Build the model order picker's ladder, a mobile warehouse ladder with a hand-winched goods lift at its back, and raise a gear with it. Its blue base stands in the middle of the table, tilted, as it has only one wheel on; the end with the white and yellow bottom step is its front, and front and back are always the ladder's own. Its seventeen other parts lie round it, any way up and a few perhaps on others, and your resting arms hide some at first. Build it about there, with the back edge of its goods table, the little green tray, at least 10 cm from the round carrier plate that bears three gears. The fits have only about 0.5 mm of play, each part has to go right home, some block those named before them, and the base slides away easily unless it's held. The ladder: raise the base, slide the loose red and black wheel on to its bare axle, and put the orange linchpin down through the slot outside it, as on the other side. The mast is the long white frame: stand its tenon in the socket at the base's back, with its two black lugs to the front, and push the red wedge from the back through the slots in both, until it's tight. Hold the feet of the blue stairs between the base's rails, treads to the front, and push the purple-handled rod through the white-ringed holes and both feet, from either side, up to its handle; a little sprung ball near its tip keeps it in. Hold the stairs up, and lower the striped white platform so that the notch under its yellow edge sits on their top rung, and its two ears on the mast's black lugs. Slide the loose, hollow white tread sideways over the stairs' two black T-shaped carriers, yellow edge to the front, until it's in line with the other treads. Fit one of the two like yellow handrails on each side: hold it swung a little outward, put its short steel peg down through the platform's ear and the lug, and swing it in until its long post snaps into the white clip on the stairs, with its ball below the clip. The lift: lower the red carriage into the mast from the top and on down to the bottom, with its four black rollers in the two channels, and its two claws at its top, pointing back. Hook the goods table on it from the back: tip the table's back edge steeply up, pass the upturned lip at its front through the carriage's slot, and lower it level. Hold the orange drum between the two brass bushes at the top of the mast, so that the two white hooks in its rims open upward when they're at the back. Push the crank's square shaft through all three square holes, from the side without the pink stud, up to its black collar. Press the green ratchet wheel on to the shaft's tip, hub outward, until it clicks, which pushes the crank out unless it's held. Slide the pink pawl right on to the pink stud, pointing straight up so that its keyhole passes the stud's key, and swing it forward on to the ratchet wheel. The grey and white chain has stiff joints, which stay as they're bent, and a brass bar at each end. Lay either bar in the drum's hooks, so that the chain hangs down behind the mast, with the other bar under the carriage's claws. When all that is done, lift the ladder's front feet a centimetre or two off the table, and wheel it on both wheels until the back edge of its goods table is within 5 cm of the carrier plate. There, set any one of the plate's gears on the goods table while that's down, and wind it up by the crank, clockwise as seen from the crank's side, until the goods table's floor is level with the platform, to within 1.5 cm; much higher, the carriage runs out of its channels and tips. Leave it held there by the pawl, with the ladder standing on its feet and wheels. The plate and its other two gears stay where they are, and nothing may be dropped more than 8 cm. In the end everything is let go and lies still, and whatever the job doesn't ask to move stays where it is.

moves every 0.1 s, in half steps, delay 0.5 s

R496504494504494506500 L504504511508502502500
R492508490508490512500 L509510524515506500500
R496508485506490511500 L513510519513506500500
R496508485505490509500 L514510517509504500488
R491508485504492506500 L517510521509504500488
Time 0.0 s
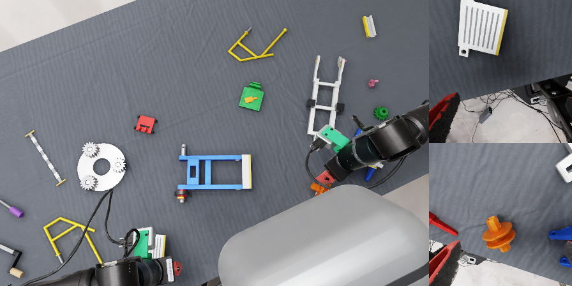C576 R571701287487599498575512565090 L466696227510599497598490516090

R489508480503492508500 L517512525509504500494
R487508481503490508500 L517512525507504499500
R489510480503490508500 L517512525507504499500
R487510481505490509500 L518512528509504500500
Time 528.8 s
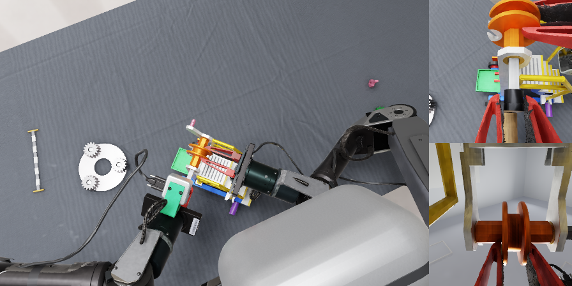C576 R492664288407501537463501407019 L483667271525571566594500465016

L502498505
L504500506
L502500505
hold
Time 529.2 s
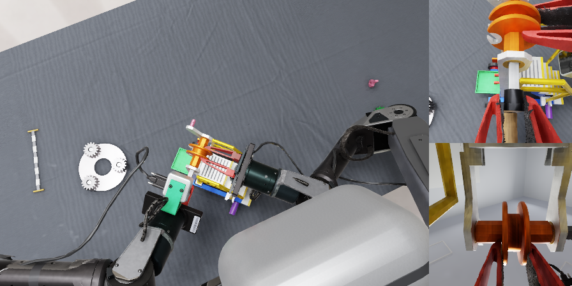C576 R492664288407501537463501407019 L483667272525571566594500465016

hold
hold
hold
L503500503
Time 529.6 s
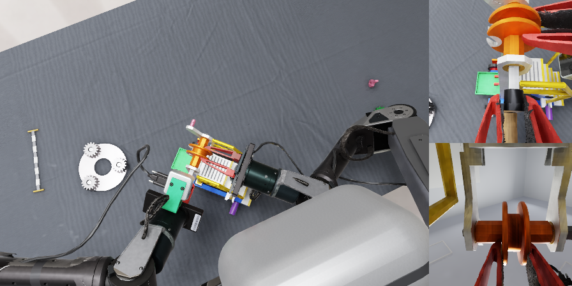C576 R492664288407501537463501407019 L483667273525571566594500465016

L504500506
L503500508
L503500508
L503500508
L503498508
L502498505
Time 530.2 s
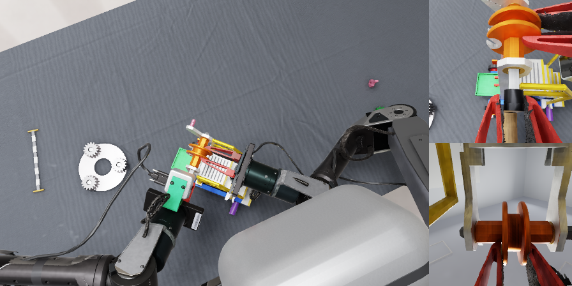C576 R492664288407501537463501407019 L484667274524571566594501465016

L502498505
L502500505
L503500508
L504498506
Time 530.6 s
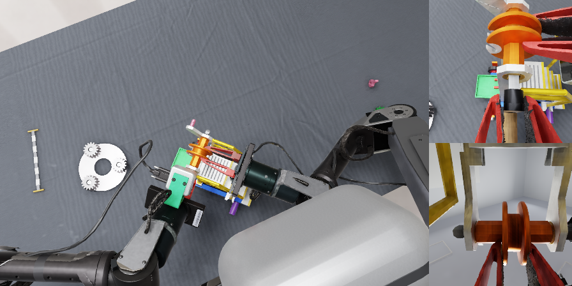C576 R492664288407501537463501407019 L484667275524571566594501465016

L502498505
L502498505
L504498506
L503498508
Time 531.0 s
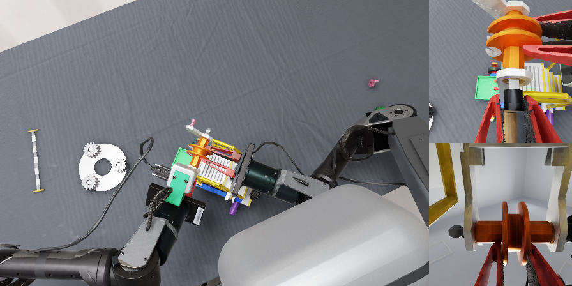C576 R492664288407501537463501407019 L485667276524571566594501465016

L503500508
L503500508
L502500505
hold
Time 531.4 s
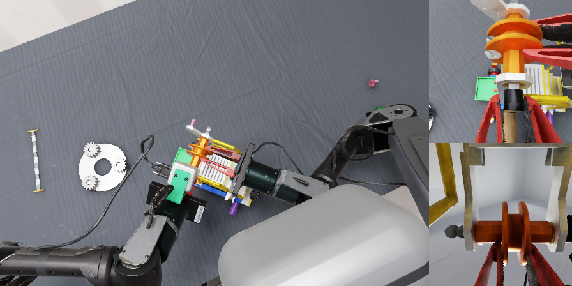C576 R492664288407501537463501407019 L485667277524571566594501465016

hold
hold
hold
R500500500500500500514
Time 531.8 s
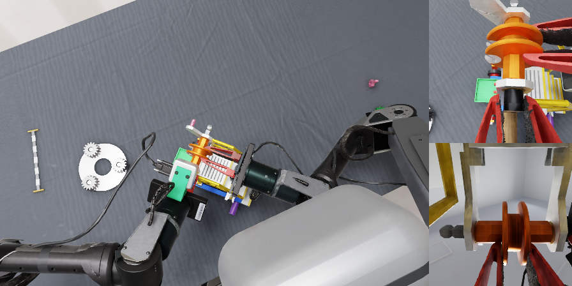C576 R492664288407501537463501407019 L485667278524571566594501465016

R500500500500500500508
R500500500500500500506
hold
R509500495
R517500492
R522500490
R521502492
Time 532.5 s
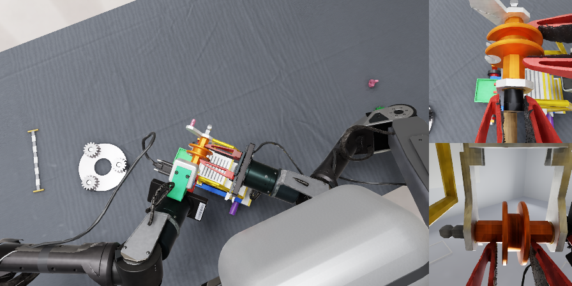C576 R492664288407501537463501407027 L485667278524571566594500465016

R516502494
R518496495
R521488492
R524484491
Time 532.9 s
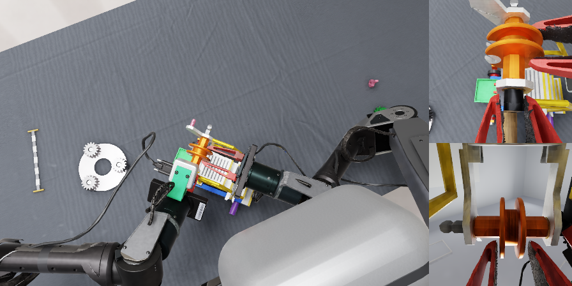C576 R494663287407501536464501407027 L485667278524571566594500465016

R516492494
R508486497499500497526
R503478499499500497526
R501476498502498501515
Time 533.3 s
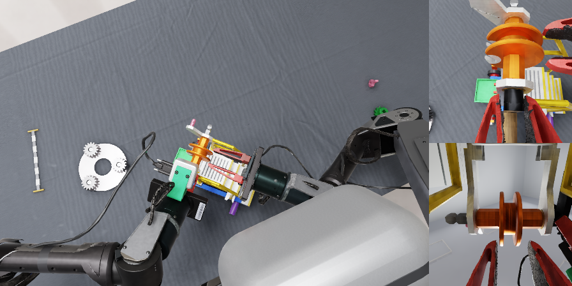C576 R498662286407501536464501407027 L485667278524571566594500465016

R499488497
hold
hold
hold
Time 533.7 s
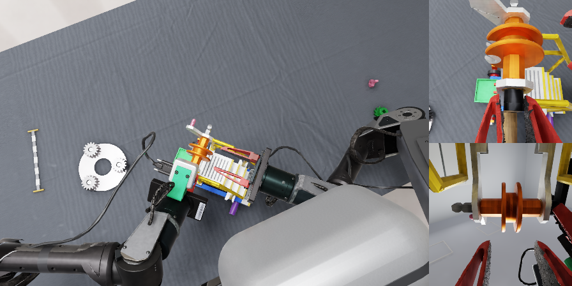C576 R500660285407503537463501407051 L485667278524571566594500465016

R500500500497500501500
R503502503492500498500
R507506508486500498500
R512506512480500500500
R518512517475502497500
R522514519469502495500
R527514523465504495500
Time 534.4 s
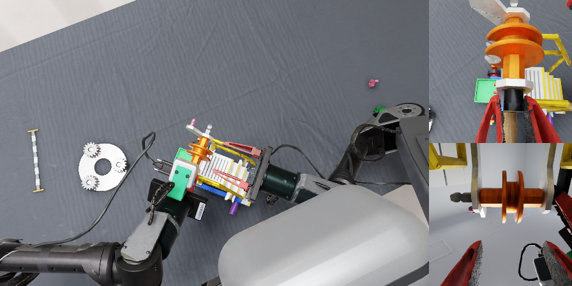C576 R500659285407503536464499407053 L485667278524571566594500465016

R532514526463506494500
R538516528459508494500
R542516528457512493500
R548516529455516493500
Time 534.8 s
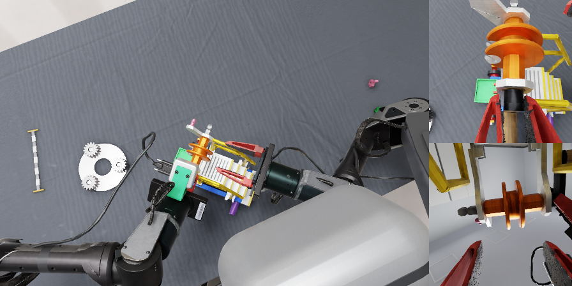C576 R503661287407511535464482409053 L485667278524571566594500465016

R552514526455518493500
R556514526455522493500
R557512524457524493500
R558510522459526494500
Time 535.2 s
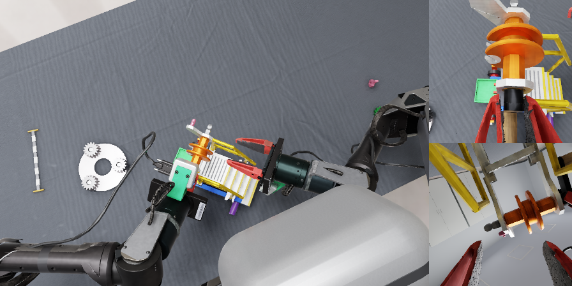C576 R509665291409526533458456421053 L485667278524571566594500465016

R559510520459528494500
R559508516460528495500
R558506513467528496500
R554504512470528497500
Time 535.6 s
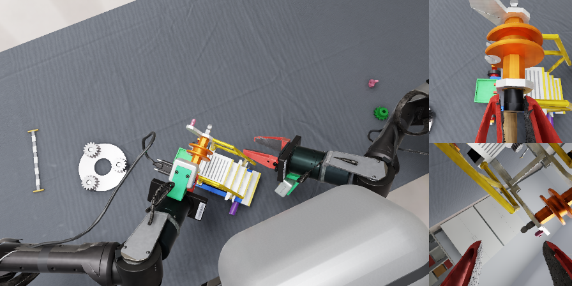C576 R520669295416542534446434447053 L485667278524571566594500465016

R548504506472526498500
R541502506477522498500
R533502504481518498500
R526500505487514499500
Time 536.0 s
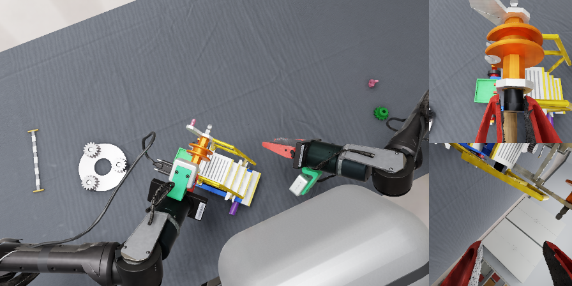C576 R531671297424555535437425480053 L485667278524571566594500465016

R516498503494510499500
R507498503
R500500500
hold
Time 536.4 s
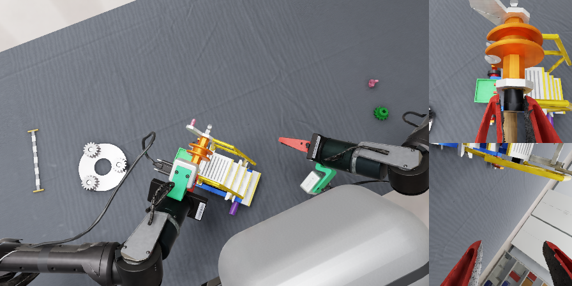C576 R539672298431563536434425504053 L485667278524571566594500465016

hold
hold
hold
R504504502496504500500
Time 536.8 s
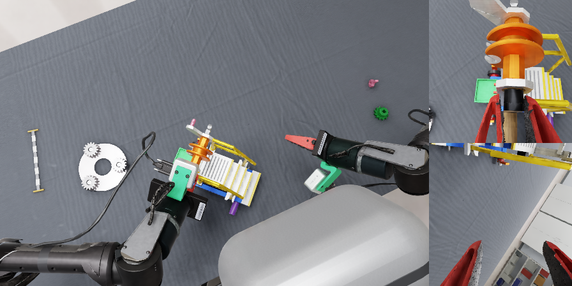C576 R541672298433564537434425509053 L485667278524571566594500465016

R505510504491508500500
R507516510487512500500
R510520516483516499500
R516526518478522499500
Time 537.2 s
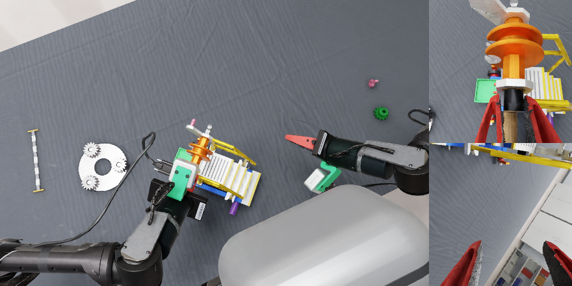C576 R541672298433564537434425509053 L485667278524571566594500465016

R519528522478526501500
R520534523473530501500
R525540522469534501500
R529540524467538500500
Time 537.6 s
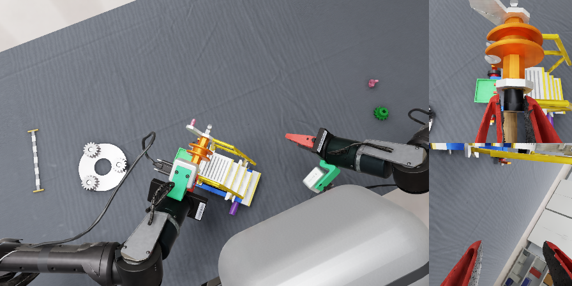C576 R542674299435567536436426520053 L485667278524571566594500465016

R532542526465542499500
R534544527464546501500
R537546526462550502500
R542546524460554501500
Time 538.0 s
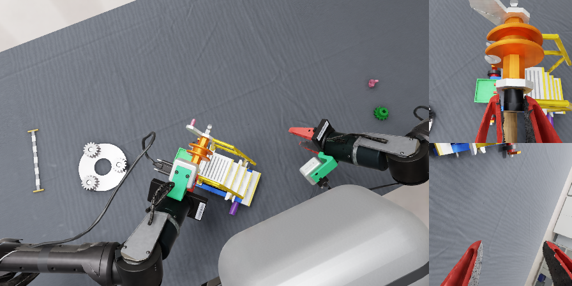C576 R545680303441573535444432547053 L485667278524571566594500465016

R546546525462558502500
R548546524462562502500
R551546523459564503500
R553544524459568503500
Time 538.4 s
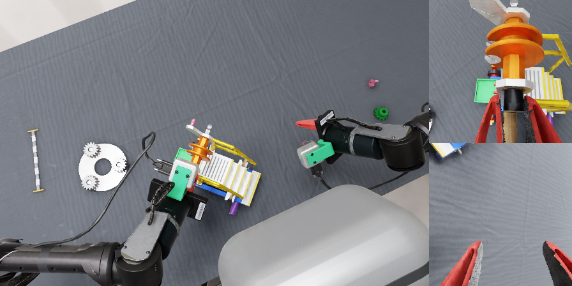C576 R551688307450581532466448578053 L485667278524571566594500465016

R557542524461572504500
R556540521462572502500
R559540520462574502500
R558536522463578503500
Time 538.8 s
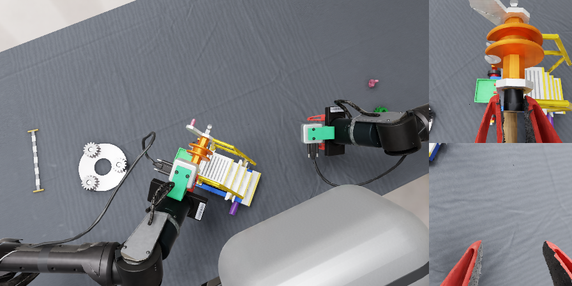C576 R560697311460588526506474596053 L485667278524571566594500465016

R563534520465580504500
R563532520468580503500
R565530521468582503500
R563526520468582503500
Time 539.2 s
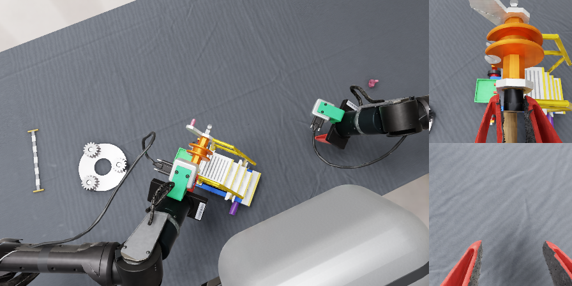C576 R570705315469593518555502583053 L485667278524571566594500465016

R565524521471580502500
R565522521473580501500
R565520521473580501500
R565516521475578502500
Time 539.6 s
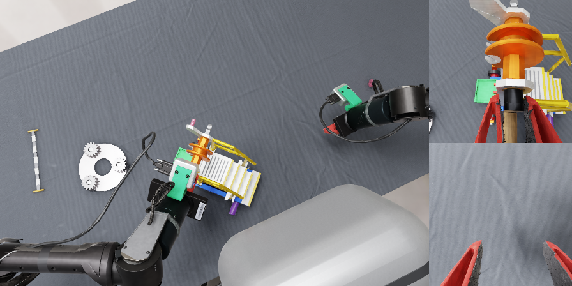C576 R580711318474596511591520536053 L485667278524571566594500465016

R564514523478578501500
R564512523479576502500
R563510520481572502500
R563508520484570501500
